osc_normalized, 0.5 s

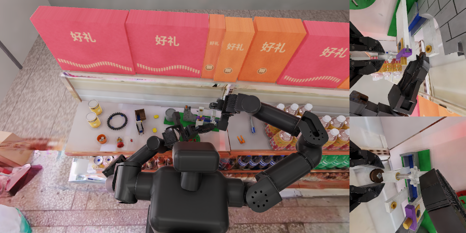R 523 -149 104, 52 17 -84, 8 96 25, 36. L 390 -129 102, 42 -88 -23, -1 -26 97, 16. Camera -167 46 1088, 53 3 -85, 8 -100 1

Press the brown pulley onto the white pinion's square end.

[0.000, 0.000, 0.000, 0.000, 0.000, 0.000, 0.50, 0.038, -0.005, 0.000, 0.000, 0.000, 0.000, 1.00]
